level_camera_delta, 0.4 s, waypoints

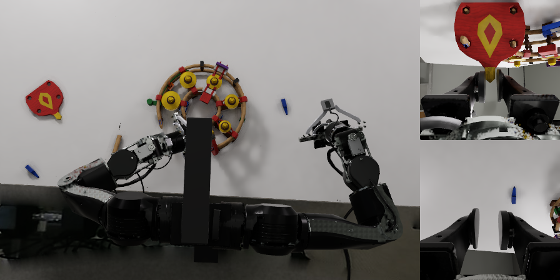R 308 1412 255, -8 89 46, -98 0 -18, 25. L -1 1443 237, 80 49 35, -40 -1 92, 16. Camera 1560, 0 99 15, 100 0 0

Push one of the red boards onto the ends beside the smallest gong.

R500500500500500500501 L499501500499500500516
